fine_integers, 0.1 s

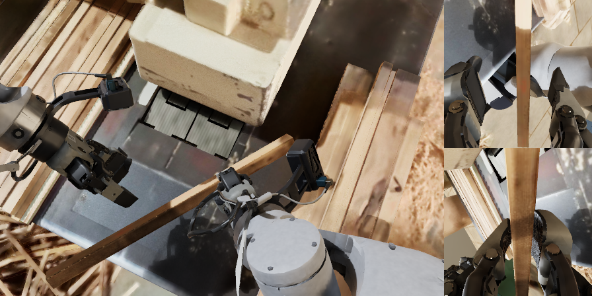R 360 135 156, 45 51 -73, -41 -61 -68, 21. L 279 260 200, -2 -73 -68, -43 -61 66, 61. Camera 207 72 764, 31 14 -94, 41 -91 0
36005,13460,15567,-23054,7498,-3817,2114,27907,26044,19958,22736,-5237,1972,6099

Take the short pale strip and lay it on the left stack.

34738,14465,15665,-22694,7647,-3884,0,27183,23847,18362,22401,-5423,996,6074
